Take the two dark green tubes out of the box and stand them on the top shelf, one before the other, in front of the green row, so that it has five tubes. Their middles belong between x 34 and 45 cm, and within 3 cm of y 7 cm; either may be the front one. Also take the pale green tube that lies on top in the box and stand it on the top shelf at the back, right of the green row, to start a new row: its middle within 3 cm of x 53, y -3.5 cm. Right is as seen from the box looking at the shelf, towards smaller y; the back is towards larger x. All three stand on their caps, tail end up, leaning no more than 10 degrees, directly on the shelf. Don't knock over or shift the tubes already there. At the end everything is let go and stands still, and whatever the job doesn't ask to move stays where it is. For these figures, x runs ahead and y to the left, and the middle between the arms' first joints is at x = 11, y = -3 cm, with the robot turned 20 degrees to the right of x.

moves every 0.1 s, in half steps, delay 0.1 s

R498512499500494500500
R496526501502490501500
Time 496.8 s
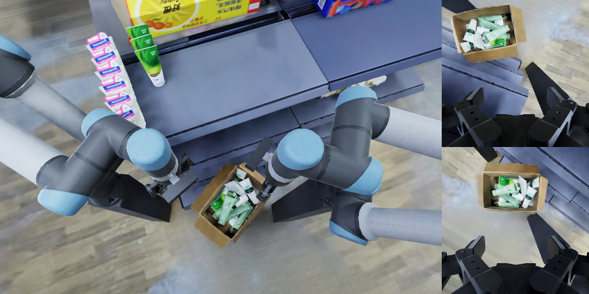C569 R536682290498600500557501582085 L464686291499600501426500433085

R487562500501474503500
R481596500503460503500
R473642499504438506494
R466678499506420506494
R463706497508404507491
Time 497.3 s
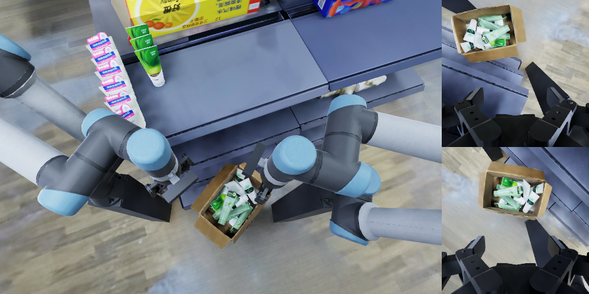C569 R533694290495600501540501592085 L464686291499600501426500433085

R460724499510394508490
R461732497510386508490
R461736497509382510493
R463738495509380510491
R463738495509380510493
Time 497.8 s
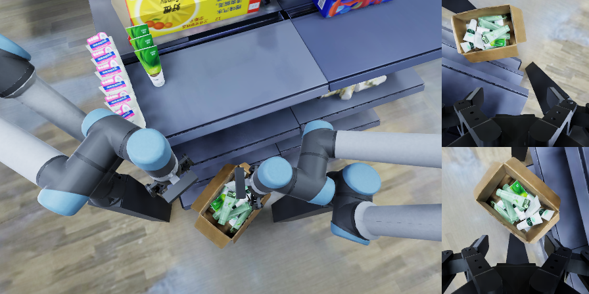C569 R525728290489599502484496599073 L464686291499600501426500433085

R464736494509380510492
R464736494509380510494
R466734494509384510492
R466734494509386510494
R470714496507400509493
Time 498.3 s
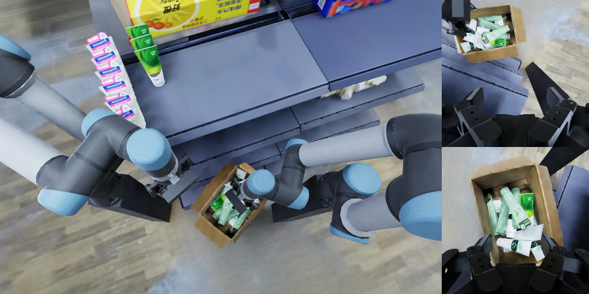C569 R518759290484599499434490574066 L464686291499600501426500433085

R474696495508410507495
R482654496505432504495
R489618496503448503500
R494578498501468503500
R499546497502480501500
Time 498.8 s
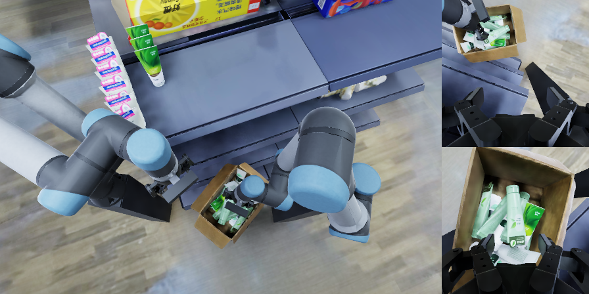C569 R514787290481598495409484537060 L464686291499600501426500433085

R501526498500490500500
R503514499
R503508499
R503504499
R503502499
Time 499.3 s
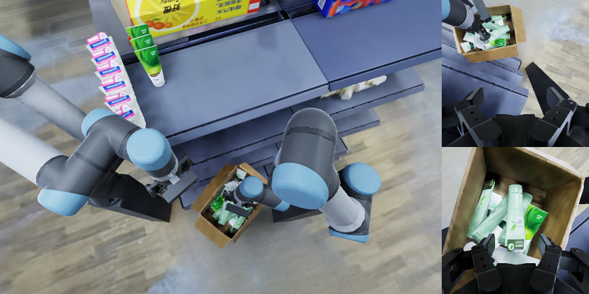C569 R513790289481598494407484533059 L464686291499600501426500433085

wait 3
R500512500
R498524499
R491560497
R483590494501500503500
R476628489
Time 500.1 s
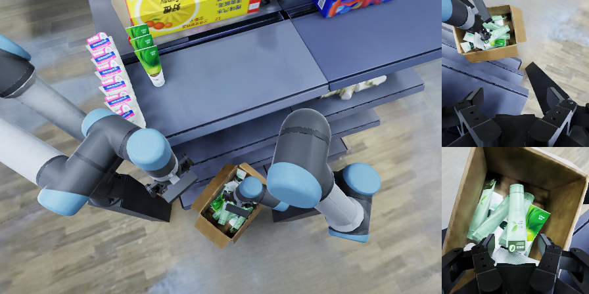C569 R513793289482598494407485533059 L464686291499600501426500433085

R472656488
R472654488
R474646489
R479616493
R483592494
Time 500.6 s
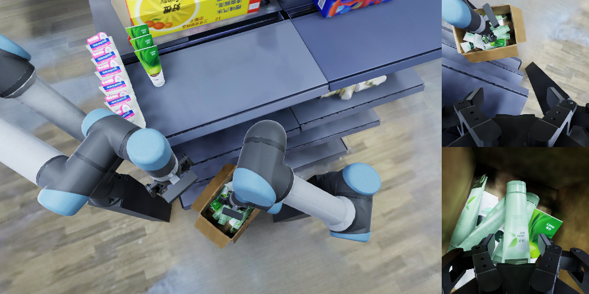C569 R509814288481598494407484533059 L464686291499600501426500433085

R487570495
R491554497
R492536497
R494522498
R496512499
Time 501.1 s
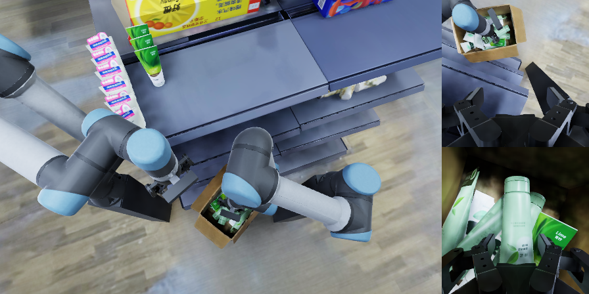C569 R507825287481598494407484533059 L464686291499600501426500433085

R498506499
hold
hold
hold
hold
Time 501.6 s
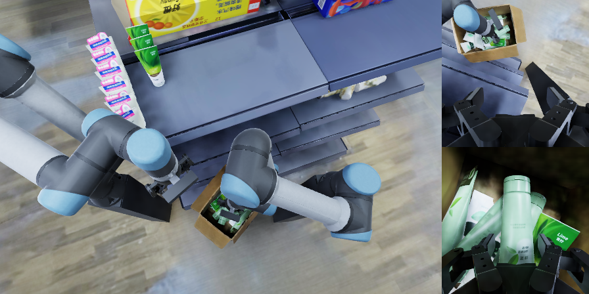C569 R507826287480598494407483533059 L464686291499600501426500433085

hold
R500498500502500501460
R500498500502500501460
R500498500502500501460
hold
R500490500500500500460
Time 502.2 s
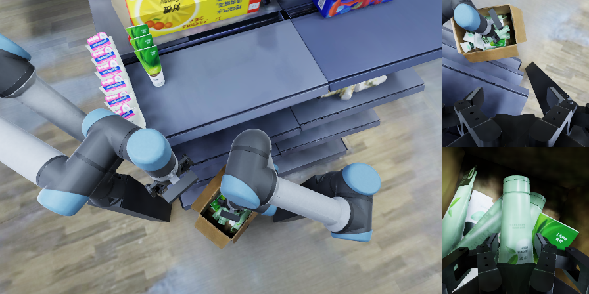C569 R507826287480598495407483533044 L464686291499600501426500433085

R502480501500500500460
R502456501500500500460
R502432501500500500460
R506412502
R509398503
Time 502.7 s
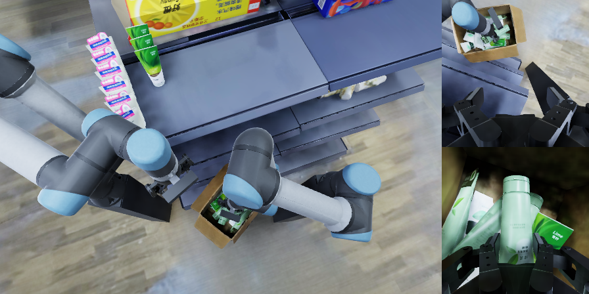C569 R507820287480598495407483533044 L464686291499600501426500433085

R521380505
R529366508
R535364510
R539368510
R533392508
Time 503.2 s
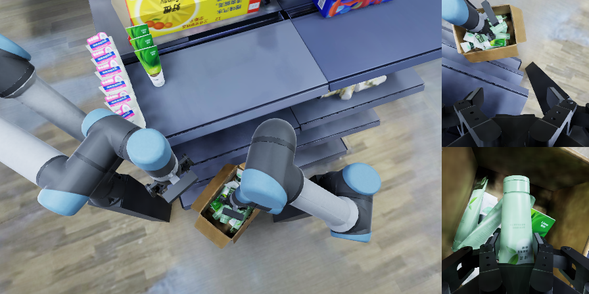C569 R511802288480598495407483533044 L464686291499600501426500433085

R527416507
R518446504
R511468504
R506482502
R504490501
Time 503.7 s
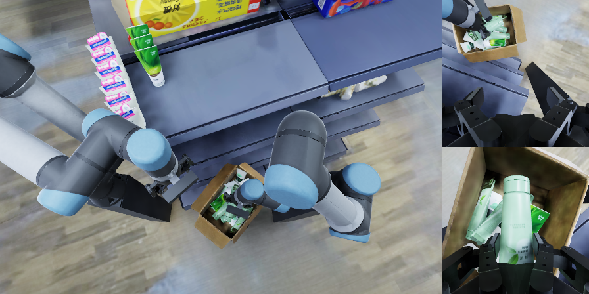C569 R514792289480598496407483533044 L464686291499600501426500433085

R502494501
R502496501
hold
hold
hold
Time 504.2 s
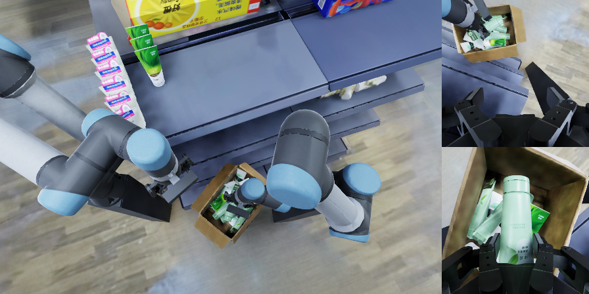C569 R514792289480598495407483533044 L464686291499600501426500433085

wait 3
R499488502
R499476502503496503490
R498444506508490507490
R499414510513486511490
R499370515520478516490
R500334519525470519490
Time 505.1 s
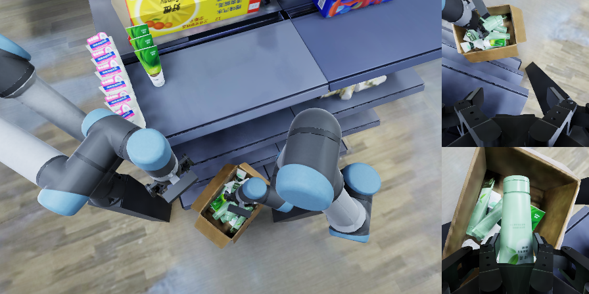C569 R514784290477597498407479528044 L464686291499600501426500433085

R499308521528466523490
R500290523532462524490
R500282523533460527490
R502278524535458527490
R502276524537456528490
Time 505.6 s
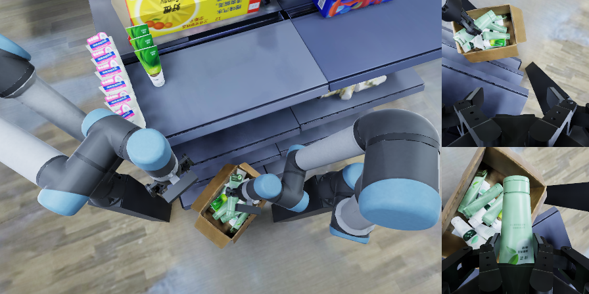C569 R513757293466594506407466509044 L464686291499600501426500433085

R502274524539456529490
R502274524539456529490
R500272525539456529490
R500270525538456530490
R500268525538456530490
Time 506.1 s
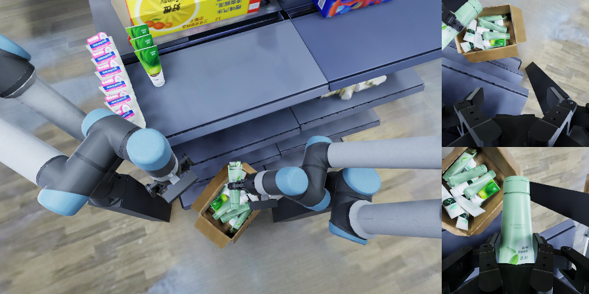C569 R513720297449585514415452477044 L464686291499600501426500433085

R499266527538456530490
R497266527538456530490
R495266532540454531490
R493266538540454531490
R488270551541452534490
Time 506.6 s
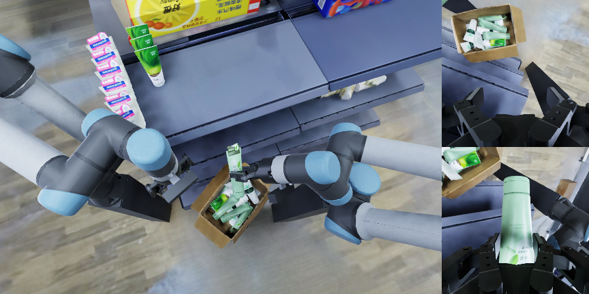C569 R513690301434574515430448452044 L464686291499600501426500433085

R482274562541450534490
R475284582543450534490
R467292599544448537490
R458312625546448538490
R449328643546446538490
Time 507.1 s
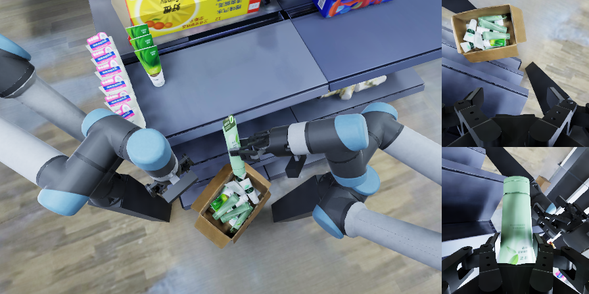C569 R509655313418557509458451423044 L464686291499600501426500433085

R441360666546448538490
R433388684544450537490
R428424697541452534490
R423452706539456533490
R421478712536458530490
